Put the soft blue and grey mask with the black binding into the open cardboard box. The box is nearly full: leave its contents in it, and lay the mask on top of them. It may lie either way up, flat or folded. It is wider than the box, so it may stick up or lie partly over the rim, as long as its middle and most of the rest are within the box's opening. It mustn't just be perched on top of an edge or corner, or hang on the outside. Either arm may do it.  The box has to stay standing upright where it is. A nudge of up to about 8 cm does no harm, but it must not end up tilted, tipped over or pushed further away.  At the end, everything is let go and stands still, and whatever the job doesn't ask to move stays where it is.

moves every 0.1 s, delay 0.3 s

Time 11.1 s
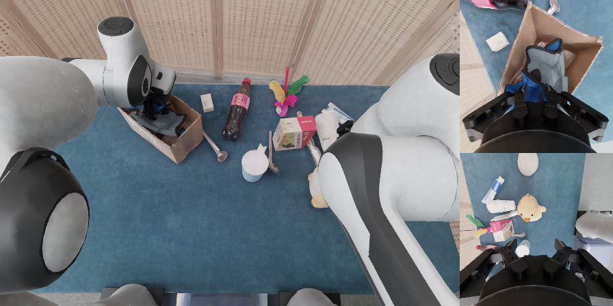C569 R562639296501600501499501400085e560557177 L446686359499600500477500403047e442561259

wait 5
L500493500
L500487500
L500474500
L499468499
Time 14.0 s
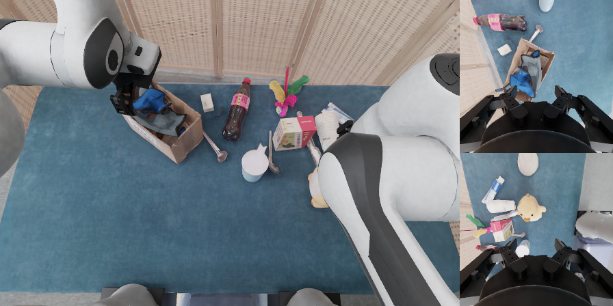C569 R562639296501600501499501400085e560557177 L445652348500600501477500403085e437550235

hold
hold
hold
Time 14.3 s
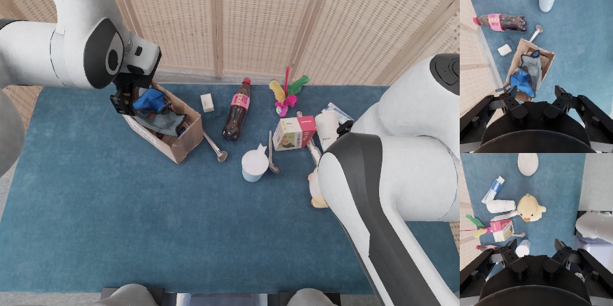C569 R562639296501600501499501400085e560557177 L445652348500600501477501403085e437550235

done
